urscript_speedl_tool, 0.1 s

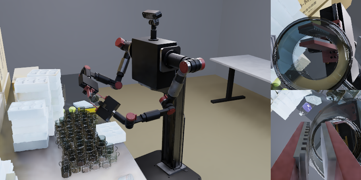R -298 647 1662, 19 39 -90, 66 63 41, 8. L -259 659 1636, -76 -36 54, 60 -71 37, 61. Base. Camera 964, 0 34 94, 100 0 0

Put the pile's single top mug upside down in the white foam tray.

speedl(in_tool([0.000, 0.000, 0.000, 0.00, 0.00, 0.00]), a=5) # right
rq_move(247) # right
speedl(in_tool([-0.001, 0.005, 0.001, 0.00, 0.00, 0.00]), a=5) # left
rq_move(94) # left
set_base([0.000, 0.000, 0.00])
